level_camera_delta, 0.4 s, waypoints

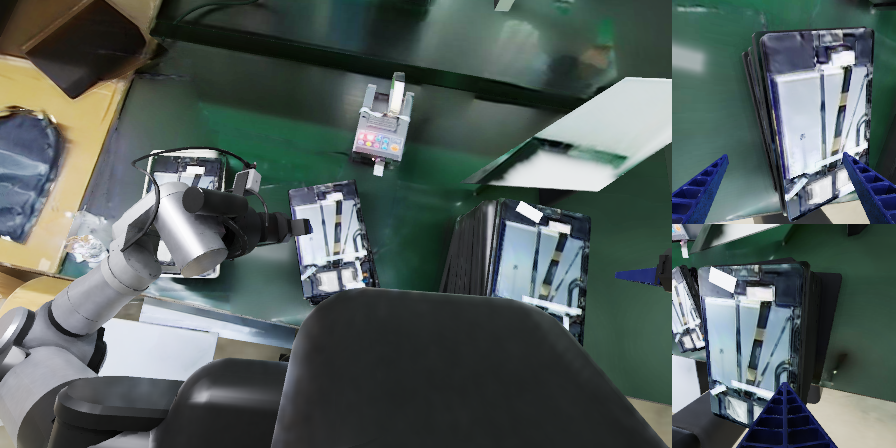R 426 574 64, -33 92 22, 92 37 -14, 0. L -98 761 168, 38 90 21, 92 -40 5, 103. Camera 895, 0 97 24, 100 0 0

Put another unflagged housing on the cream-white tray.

L480508492497492504501
